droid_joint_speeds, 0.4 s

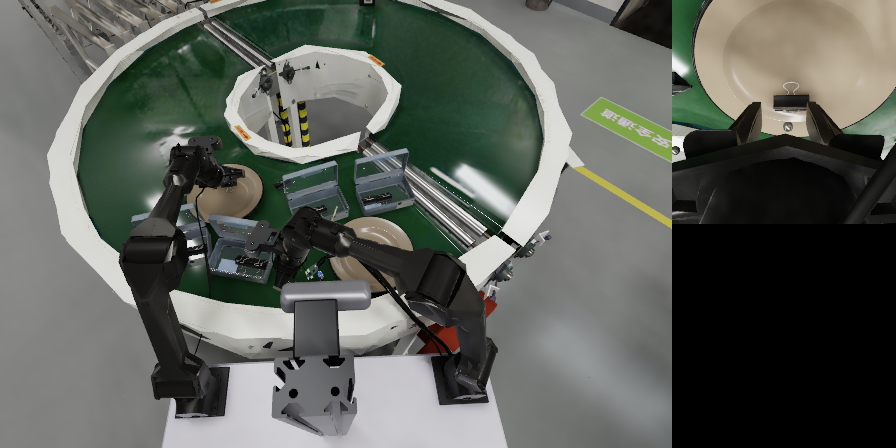R joints 59 114 -98 2 64 -10, 245 89 106, 12 25 -96, -92 40 -1, 38. L joints -3 121 -106 1 55 -6, 527 286 95, 43 0 -90, -7 100 -3, 38. Camera -128 -18 877, 54 -2 -84, -6 -100 -2

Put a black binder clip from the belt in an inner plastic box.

[0.07, 0.07, -0.04, 0.00, -0.02, -0.02, 0.55, 0.00, 0.14, -0.16, 0.00, 0.02, -0.03, 0.55]
